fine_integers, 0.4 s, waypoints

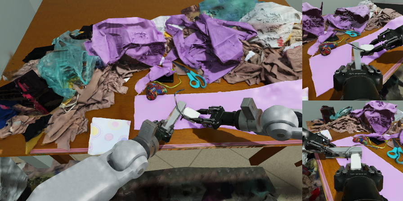R 503 -60 32, 58 59 -57, 71 -70 0, 37. L 495 43 28, 56 -60 -57, -72 -69 2, 31. Camera 158 198 709, 55 -13 -82, -23 -97 0
50298,-6042,3204,-23074,-9671,-12098,3683,49534,4307,2826,22960,-9736,11871,3074

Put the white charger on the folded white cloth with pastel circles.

48332,-8083,8411,-23136,-9632,-12044,0,50592,5439,2734,23263,-9526,12094,0
